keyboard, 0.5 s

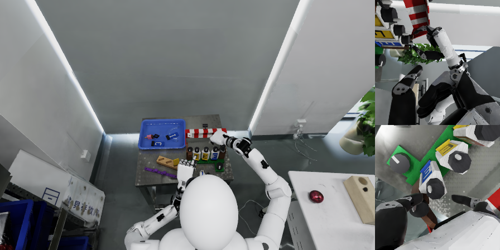R 165 960 605, -5 99 10, -67 -11 73, 40, tips -5 104 214, -5 162 205, -15 117 145, -33 120 143, -51 125 142. L 41 891 483, 79 -2 61, -5 -100 2, 49, tips 86 91 178, 89 168 183, 74 120 126, 90 121 117, 107 125 111. Camera 1117, 0 78 63, 100 0 0

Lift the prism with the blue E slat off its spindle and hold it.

R> f24 x5 L> z7
